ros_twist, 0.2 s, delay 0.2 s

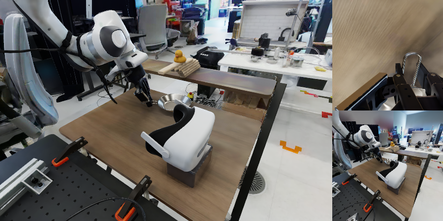R 641 124 39, 19 -27 -94, 81 59 -1, 24. Camera 196 -318 404, 65 52 -55, 60 -80 -4

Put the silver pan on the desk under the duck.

twist: {linear: {x: 0.000, y: 0.002, z: -0.001}, angular: {x: 0.00, y: 0.00, z: 0.00}}
gripper: {position: 0.000}
